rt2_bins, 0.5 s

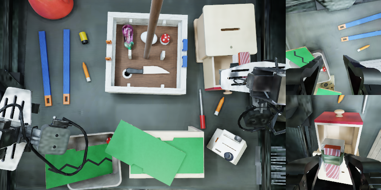R 87 -272 166, 28 -16 -95, -4 98 -18, 40. L -50 243 208, 0 0 -100, 98 -17 0, 42. Camera -2 3 701, 3 -3 -100, 0 -100 3

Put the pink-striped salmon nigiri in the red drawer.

0 130 122 117 128 128 128 255 128 128 128 128 128 128 86
